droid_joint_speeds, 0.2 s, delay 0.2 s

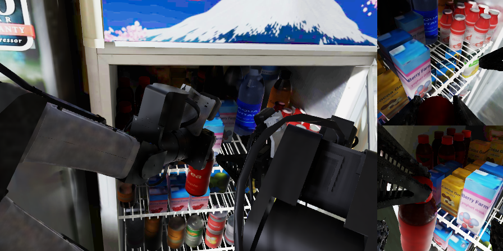R joints -40 49 15 -16 -74 -49, 230 -141 133, 76 61 -22, 63 -78 1, 87. L joints -40 66 24 19 5 2, 260 -89 142, 63 -68 -38, -73 -68 1, 29. Camera -259 78 529, 81 -20 -55, -18 -98 8

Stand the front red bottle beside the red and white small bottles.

[-0.01, 0.00, -0.02, 0.00, 0.02, 0.02, 0.08, 0.00, 0.00, 0.00, 0.04, 0.01, -0.01, 0.76]
